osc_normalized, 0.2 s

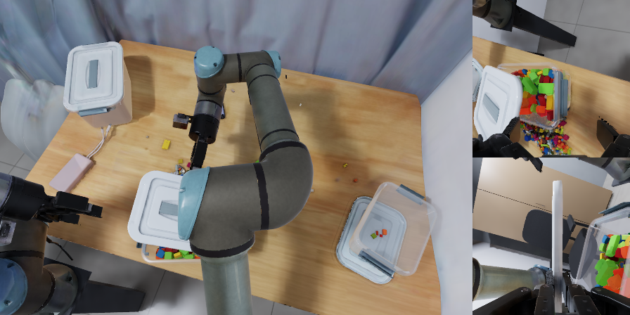R 357 11 229, -99 -11 -13, 9 29 -95, 12. L 192 200 263, 16 -55 -82, -23 79 -57, 88. Camera 100 -175 897, 46 13 -88, 27 -96 0

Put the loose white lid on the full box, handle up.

[-0.080, 0.030, -0.119, -0.244, -0.055, 0.087, 1.00, 0.000, 0.000, 0.000, 0.000, 0.000, 0.000, -1.00]
